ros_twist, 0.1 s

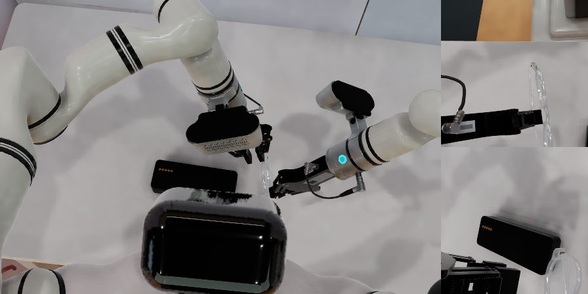R 269 -91 113, -11 61 -79, 14 -77 -62, 4. L 313 -47 168, -12 -33 -94, -10 94 -32, 15. Camera -64 -15 1017, 42 3 -91, 7 -100 0

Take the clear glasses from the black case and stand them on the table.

right_twist: {linear: {x: 0.000, y: 0.000, z: 0.000}, angular: {x: 0.00, y: 0.00, z: 0.00}}
right_gripper: {position: 0.000}
left_twist: {linear: {x: -0.010, y: -0.036, z: -0.101}, angular: {x: 0.04, y: -0.09, z: 0.01}}
left_gripper: {position: 0.014}
